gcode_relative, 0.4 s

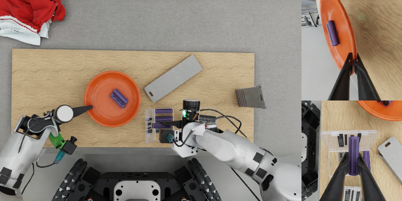R 222 -59 86, 6 66 -75, 100 1 9, 13. L 257 143 72, 31 -77 -56, -23 51 -83, 4. Camera 287 7 830, 0 -4 -100, 4 -100 4

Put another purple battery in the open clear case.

T1 G91 G1 X-3.2 Y-9.0 Z-41.1 A-0.2 B-0.3 C2.5 S0.0
T2 G91 G1 X0.0 Y0.0 Z0.0 A0.0 B0.0 C0.0 S0.0
